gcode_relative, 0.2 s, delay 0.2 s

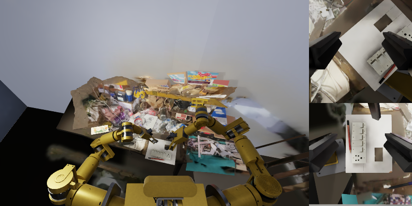R 359 -52 225, 10 43 -90, 98 -21 1, 70. L 446 40 138, 23 -44 -87, -82 -57 7, 64. Camera -103 50 1198, 66 -1 -75, 0 -100 1

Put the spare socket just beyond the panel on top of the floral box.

T1 G91 G1 X0.0 Y0.0 Z0.0 A0.0 B0.0 C0.0 S70.5
T2 G91 G1 X34.4 Y-9.0 Z-28.1 A1.7 B0.4 C6.9 S64.8
